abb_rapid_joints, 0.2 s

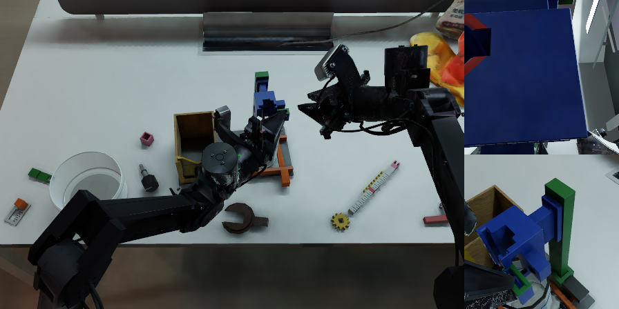R joints 6 109 106 -41 -45 -28, 479 -115 244, 39 76 -52, 85 -52 -12, 33. L joints -39 120 71 52 -3 -88, 474 -66 190, 81 -58 2, -3 1 100, 24. Camera -4 -5 852, 51 4 -86, 6 -100 0
T_ROB_R: MoveAbsJ [6.2,108.7,105.6,-41.2,-44.7,-28.0], vmax, fine, tool0;
T_ROB_R: g_MoveTo 33.4;
T_ROB_L: MoveAbsJ [-39.3,120.3,70.7,52.3,-3.1,-87.7], vmax, fine, tool0;
T_ROB_L: g_MoveTo 24.2;

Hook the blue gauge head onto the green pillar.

T_ROB_R: g_MoveTo 34.5;
T_ROB_L: MoveAbsJ [-39.3,120.5,70.4,50.8,-2.8,-88.1], vmax, fine, tool0;
T_ROB_L: g_MoveTo 0.0;
